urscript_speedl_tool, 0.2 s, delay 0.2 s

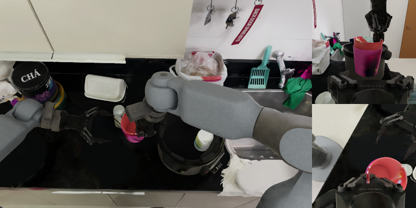R -51 844 347, -28 96 -1, -43 -11 90, 8. L -145 875 388, 96 27 -4, -4 -1 -100, 101. Camera 1308, 1 87 49, 100 -2 0

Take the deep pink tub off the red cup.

speedl(in_tool([0.000, 0.004, 0.003, -0.01, -0.01, 0.00]), a=5) # right
rq_move(255) # right
speedl(in_tool([-0.003, -0.001, 0.000, 0.00, 0.00, 0.00]), a=5) # left
rq_move(2) # left
